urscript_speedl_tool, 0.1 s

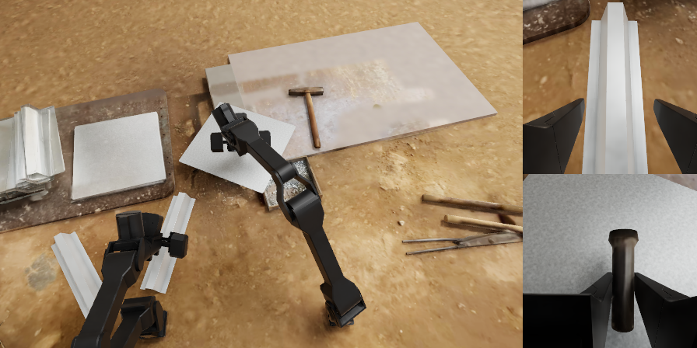R -71 842 645, 1 82 57, 100 -3 2, 15. L -294 877 337, 10 79 60, 99 0 -17, 62. Camera 925, -1 85 53, 100 1 0

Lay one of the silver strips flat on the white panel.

speedl(in_tool([-0.019, -0.080, -0.003, -0.06, 0.12, 0.12]), a=5) # right
rq_move(255) # right
speedl(in_tool([0.000, 0.000, 0.000, 0.00, 0.00, 0.00]), a=5) # left
rq_move(72) # left
